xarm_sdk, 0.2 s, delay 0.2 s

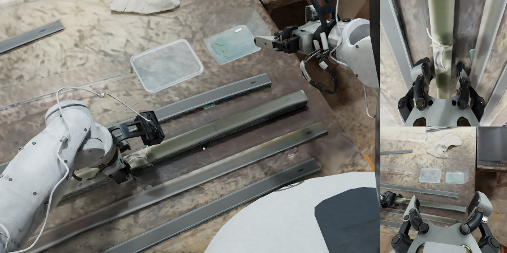R 450 -230 274, 79 15 -60, 17 -99 -3, 120. L 379 118 14, 1 -34 -94, -100 -4 0, 58. Camera 70 195 859, 37 -27 -89, -39 -91 11
right.set_servo_cartesian([450.0, -230.2, 274.0, -177.6, -53.1, 7.8])
right.set_gripper_position(850)
left.set_servo_cartesian([379.0, 118.0, 13.7, -180.0, -20.0, -87.7])
left.set_gripper_position(410)

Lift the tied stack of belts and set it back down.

right.set_servo_cartesian([446.8, -223.3, 265.4, -178.3, -51.7, 8.8])
right.set_gripper_position(568)
left.set_servo_cartesian([379.3, 119.6, 14.0, -180.0, -19.5, -87.6])
left.set_gripper_position(356)
